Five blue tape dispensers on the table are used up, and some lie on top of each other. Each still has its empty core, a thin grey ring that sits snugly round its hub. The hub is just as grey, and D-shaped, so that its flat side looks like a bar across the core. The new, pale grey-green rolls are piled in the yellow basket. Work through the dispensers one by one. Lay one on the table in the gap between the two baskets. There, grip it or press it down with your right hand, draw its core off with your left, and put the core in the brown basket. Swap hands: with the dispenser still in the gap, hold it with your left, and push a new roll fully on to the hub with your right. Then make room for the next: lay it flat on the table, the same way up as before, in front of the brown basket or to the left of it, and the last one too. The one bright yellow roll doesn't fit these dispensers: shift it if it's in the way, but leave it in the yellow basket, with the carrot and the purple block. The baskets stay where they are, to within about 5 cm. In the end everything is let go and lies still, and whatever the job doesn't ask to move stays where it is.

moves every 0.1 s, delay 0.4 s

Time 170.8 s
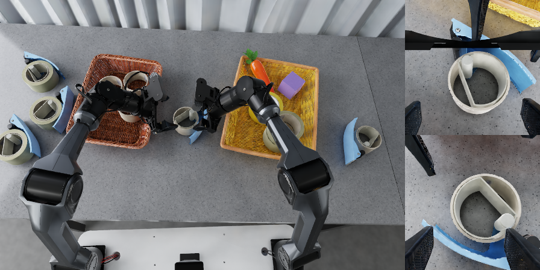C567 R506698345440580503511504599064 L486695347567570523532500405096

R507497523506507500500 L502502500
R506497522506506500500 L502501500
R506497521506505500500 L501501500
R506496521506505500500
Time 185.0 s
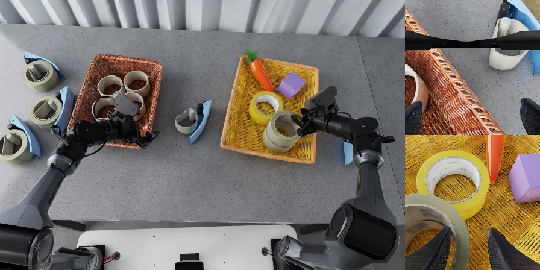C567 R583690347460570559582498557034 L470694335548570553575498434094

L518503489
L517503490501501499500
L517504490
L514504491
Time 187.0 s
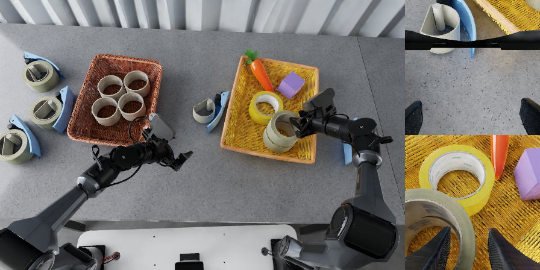C567 R582692346460571558581499558034 L493695322556566551570496429094

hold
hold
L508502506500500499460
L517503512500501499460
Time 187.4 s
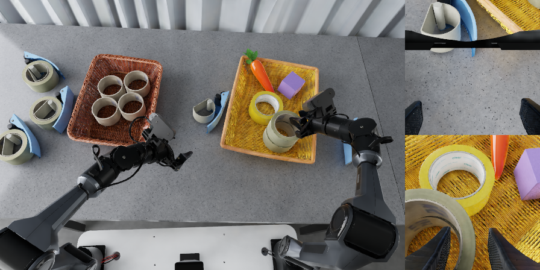C567 R582692346460571558581499558034 L493696323555566551570497429094

L526502519501501499460
L532498524502502499460
L534497526502502499474
L534497525502501498491
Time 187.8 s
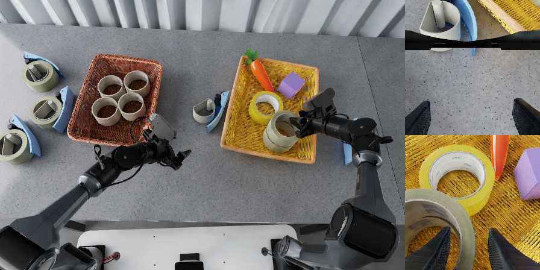C567 R582692346460571558581499558034 L494697323555567550570496429069

L534497525502501498500
L532496523502501498500
L522492517503501498500
L517493513503501499500
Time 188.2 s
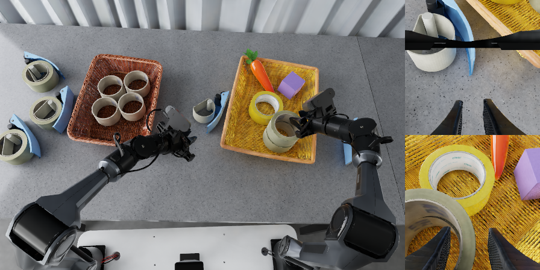C567 R582692346460571558581499558034 L504700331556567549569496427020

L515494512503501498500
L511492510503500498500
L508493508504500498500
L507492507504500498500
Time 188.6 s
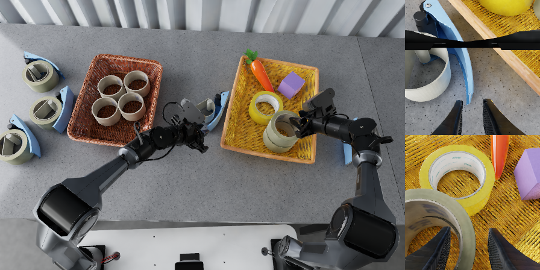C567 R582692346460571558581499558034 L513704338556568547568495426020

L507492507504500498500
L506488506504500497500
L505487505504500497500
L505487505505501497500
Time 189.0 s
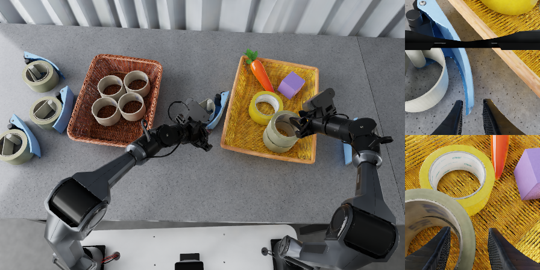C567 R582692346460571558581499558034 L516708340556569547568495427020

L505489505504501498500
L506490505504501498500
L505487504504500498500
L504484503504500497500
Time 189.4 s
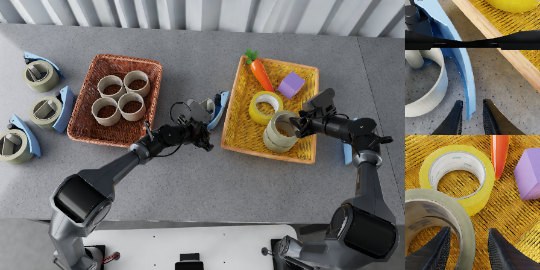C567 R582692346460571558581499558034 L517710341556568547568495427020

L503481503504501497500
L503481502504501497500
L502482502503501498500
L502482502503501498500
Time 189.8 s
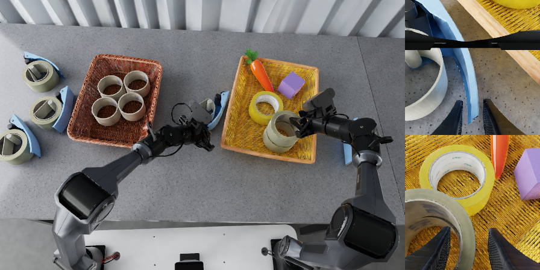C567 R582692346460571558581499558034 L517712342556568548568495427020

L502484501503500498500
L501487500
L501492500
L501496500
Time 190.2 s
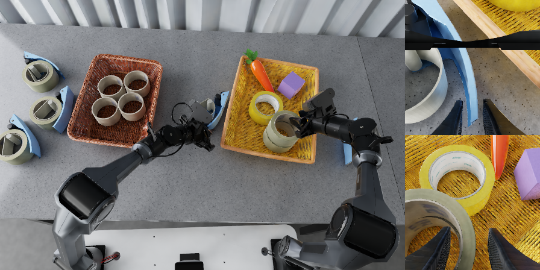C567 R582692346460571558581499558034 L518711342556567548568496427020

hold
hold
hold
R501500500500500500474 L500500500500500500480
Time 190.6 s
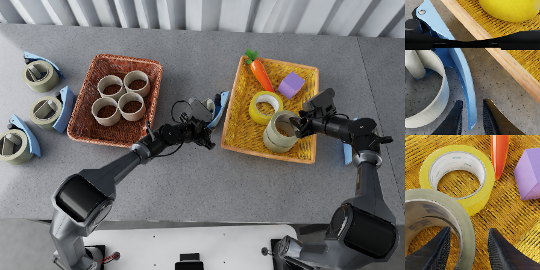C567 R582692346460571558581499558034 L518708342557566549568497426020

R501500500500500500474 L500500500500500500480
R501500501500500500487 L500500500500500500494
R501500501500501500492 L500500500500500500495
R501500501500501500492 L500500500500500500495
R501500501500501500492 L500500500500501500495
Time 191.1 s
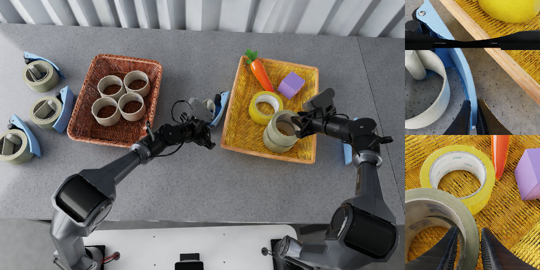C567 R582691346459571558581499558016 L518708342557566549568496427005

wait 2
R499492502501501501490 L492500495
R499483504502501501490 L485500490
R490479506502498501490 L478501485
R481477508502495501490 L473501484
R470479510502493500490 L472502484
R464482511501493500490 L472503483
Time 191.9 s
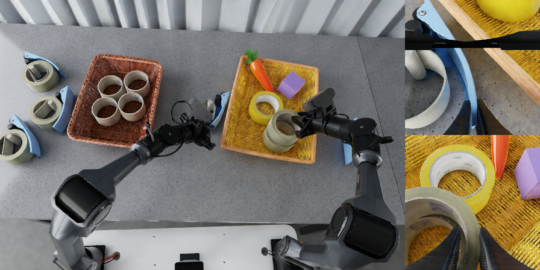C567 R582691346460571558582500557016 L517708341558566549567496426005

R461484512501493500490 L479504487
R461485513501493500490 L486504490
R461487514501494500490 L493504493
R461488514500494500490 L497505495
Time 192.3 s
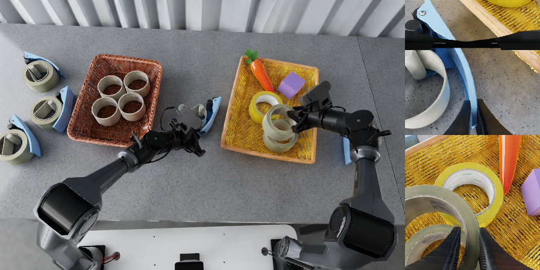C567 R574685348456571555578500563016 L508707335557565550567497426005

R461488515501495500490 L499505495
R462487516501495500490 L500506496
R462486516502495500490 L500506496
R462486516502495499490 L500506496
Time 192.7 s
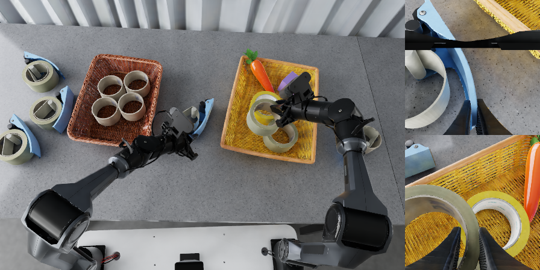C567 R562682351452571551572500569016 L505707334557565551568498427005

R461486516503494499490 L500505496
R461486517503494500490 L501504496
R462486517503494500490 L502503496
R462485518503495500490 L502502497
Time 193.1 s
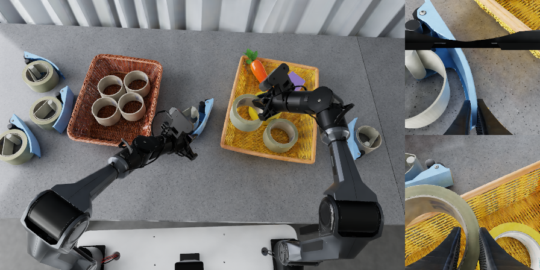C567 R548681354448573545567501574016 L504707334556565551568498427005

R462486518504494500490 L501502499
R461486518505494500490 L501502499
R462488518505493501490
R462489519505493501490
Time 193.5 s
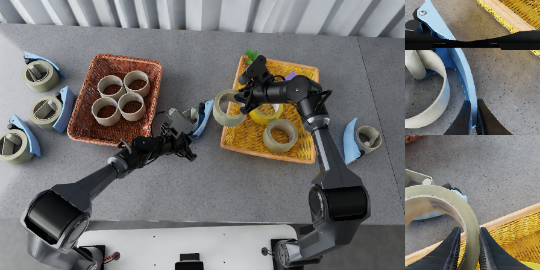C567 R532679358445574538559502581016 L504708333557565550568497426005

R462490518506493502490
R462491517506492502490
R462493513507490502490
R465493509507490503490
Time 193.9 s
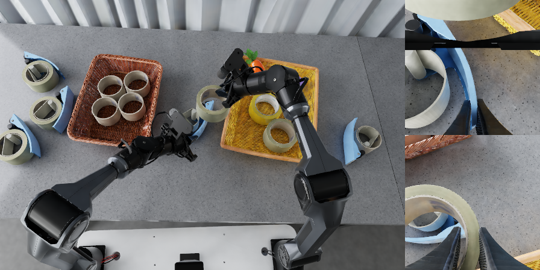C567 R519681362442575532551503586016 L504708333557565550568497426005

R475489506507492503490
R479486500507495504490
R482484497507497504490
R485482497508499504490
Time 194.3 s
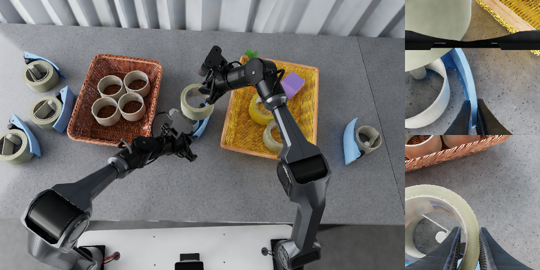C567 R508685365440575526542503591016 L505708333557565550568497426005

R490480500508500504490
R495476503508501504490
R497472505508501504490
R498471505508501505490
